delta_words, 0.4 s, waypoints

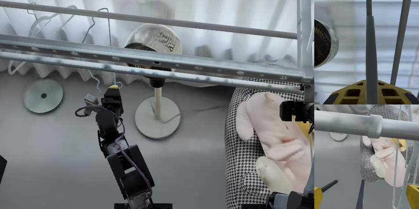R 458 1127 519, 1 88 48, 100 -1 0, 94. L -151 1245 660, 8 5 100, -4 -100 6, 6. Camera 1445, 0 90 43, 100 0 0

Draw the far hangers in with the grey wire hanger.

R right 0 L left 49 up 15 near 32 tipaway 2 ccw 10 tipleft 2 close 6
